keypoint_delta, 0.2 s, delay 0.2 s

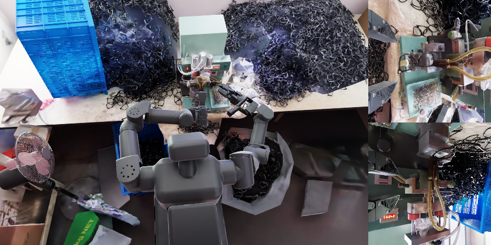R 224 1063 831, -69 9 72, -6 -100 7, 39. L 89 1090 690, 3 71 70, 100 0 -3, 75. Camera 1348, -1 88 47, 100 1 0

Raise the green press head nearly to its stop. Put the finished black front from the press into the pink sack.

R497500503499494500500503500 L503500501494499501503498502
